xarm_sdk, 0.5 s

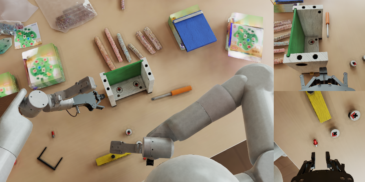R 173 4 75, 1 7 -100, 93 -36 -2, 24. L 420 105 163, 3 -77 -64, -100 -5 1, 0. Camera 130 64 1126, 27 -9 -96, -32 -95 0
right.set_servo_cartesian([173.0, 3.5, 75.1, -178.9, -3.8, 68.7])
right.set_gripper_position(285)
left.set_servo_cartesian([419.8, 104.5, 163.3, 179.4, -50.1, -86.8])
left.set_gripper_position(0)

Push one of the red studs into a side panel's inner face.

right.set_servo_cartesian([164.3, 21.2, 70.6, -179.8, -2.5, 72.7])
right.set_gripper_position(276)
left.set_servo_cartesian([419.8, 104.5, 163.5, 179.3, -50.0, -86.7])
